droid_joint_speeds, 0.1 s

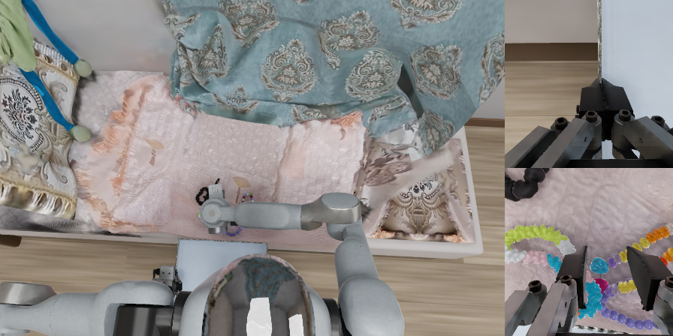R joints -13 87 -67 83 124 -9 76, 328 135 19, 19 3 -98, 16 -99 0, 35. L joints 65 -20 61 -114 -60 -25 -52, 117 290 -26, 52 0 -85, 1 -100 0, 2. Camera 53 13 1345, 33 1 -94, 5 -100 0

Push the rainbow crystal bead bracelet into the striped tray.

[-0.12, 0.01, -0.01, 0.11, -0.01, 0.27, 0.18, 0.65, 0.00, 0.00, 0.00, 0.00, 0.00, 0.00, 0.00, 1.00]
